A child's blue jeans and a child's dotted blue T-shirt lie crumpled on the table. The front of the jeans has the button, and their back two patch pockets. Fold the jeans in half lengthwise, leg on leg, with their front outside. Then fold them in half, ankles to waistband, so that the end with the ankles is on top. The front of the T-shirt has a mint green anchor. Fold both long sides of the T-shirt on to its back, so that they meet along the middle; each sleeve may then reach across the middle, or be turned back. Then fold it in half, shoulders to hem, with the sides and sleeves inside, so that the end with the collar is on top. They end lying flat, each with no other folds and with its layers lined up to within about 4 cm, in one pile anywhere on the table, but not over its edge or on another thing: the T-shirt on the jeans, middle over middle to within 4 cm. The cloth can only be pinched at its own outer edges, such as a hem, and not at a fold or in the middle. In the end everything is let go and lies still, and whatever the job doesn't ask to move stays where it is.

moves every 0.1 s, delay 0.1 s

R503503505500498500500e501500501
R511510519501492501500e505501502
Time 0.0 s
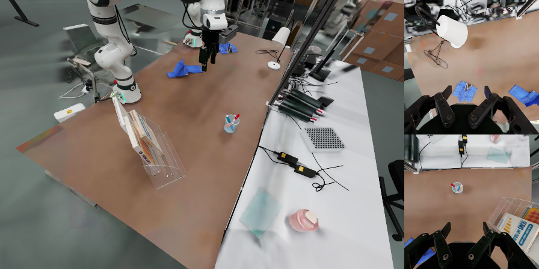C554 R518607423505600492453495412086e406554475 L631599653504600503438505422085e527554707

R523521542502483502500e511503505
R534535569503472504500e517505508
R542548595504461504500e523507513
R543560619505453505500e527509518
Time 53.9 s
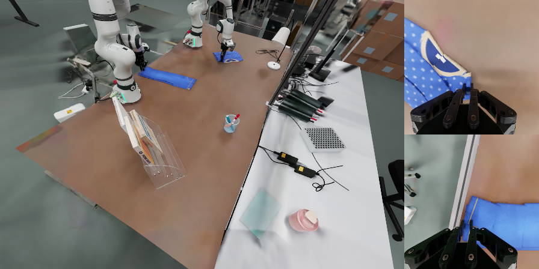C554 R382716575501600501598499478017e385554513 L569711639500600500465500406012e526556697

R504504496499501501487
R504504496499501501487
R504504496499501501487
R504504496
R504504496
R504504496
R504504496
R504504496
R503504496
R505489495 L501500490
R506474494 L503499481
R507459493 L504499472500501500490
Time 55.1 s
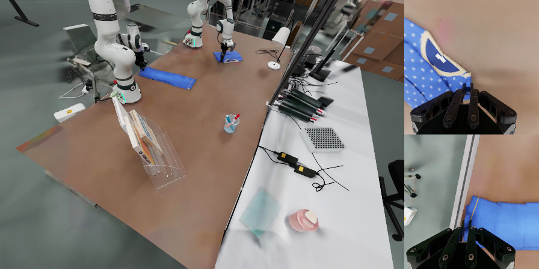C554 R381715576499600501597501476012e383554511 L569711638500600500464500407012e526557697

R507461492498498499489 L503499475
R509454490499497498489 L502500473501503501490
R512450488499498498489 L502500472502505501490
R513445486 L503500469502507501490
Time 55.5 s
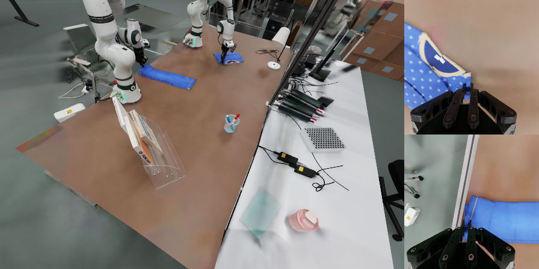C554 R383707576499600501597502476012e379551503 L570711631501600498461499408012e528558695

R510455487 L502500475502506501490
R511454486 L501500474502507501490
R512453484 L501500472502508501490
R514450483 L501499469502510502490
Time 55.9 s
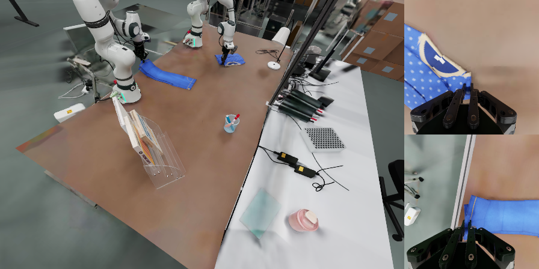C554 R387696576500600501597500476012e373550490 L571711624501600499455499411012e530560692

R509459486 L500499474502507502490
R511458486 L499499473502508502490
R513458484 L498499472502509501490
R517454483 L497499469502510501490
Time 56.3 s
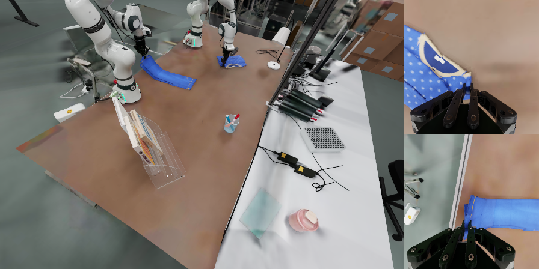C554 R392685574501600501597499475012e369550479 L572711617501600499448499415012e531562689

R513463485 L497499475502507501490
R517463484500499502490 L495499474502508502490
R521463483500499503490 L493499473502509502490
R526460481500498505490 L491498470502510501490
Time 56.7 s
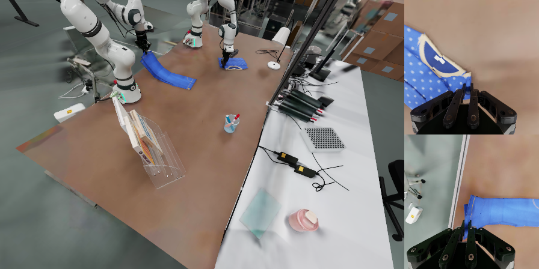C554 R398674572499600501597501474012e366552471 L571711609501600499440500420012e533564685

R521467484500498504490 L492498476501507501490
R523467483500497505490 L489499476501507501490
R524468482500497506490 L487499476502508501490
R524468482501497506490 L487498477502509501490
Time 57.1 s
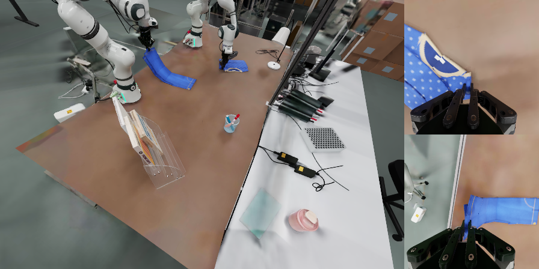C554 R405667570495600502596505473012e365553467 L569711603501600498434499425012e533566683

R529468481501497507490 L483498475502510501490
R531468481501497508490 L481498474502510501490
R531469481501497508490 L480498475502510501490
R533471481502497508490 L477498477502510501490
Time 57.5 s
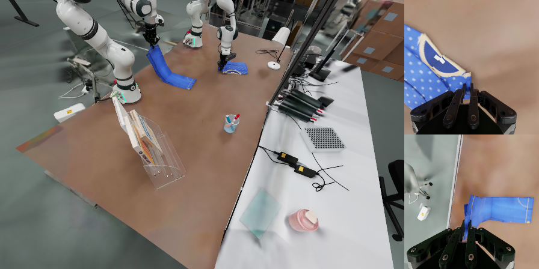C554 R416659567489599504596511473012e366553466 L564711597501600498427500432012e533568680

R534474482502497509490 L476498479502510501490
R534477483501497509490 L475498481502510501490
R535481484501497510490 L473498485502510501490
R537484485501496510490 L472497489502510501490
